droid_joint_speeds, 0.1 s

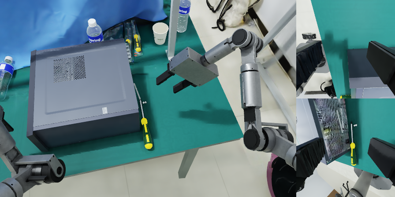R joints 151 -101 -49 -64 16 107 13, 499 -84 175, 6 63 -77, -6 -77 -64, 72. L joints 33 106 -125 -108 40 146 -69, 338 456 157, 1 0 -100, 100 7 1, 72. Camera -12 31 916, 53 -4 -85, -9 -100 0

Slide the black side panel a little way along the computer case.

[0.15, -0.21, 0.04, 0.52, 0.01, -0.62, 0.01, 0.00, 0.00, 0.00, 0.00, 0.00, 0.00, 0.00, 0.00, 0.00]
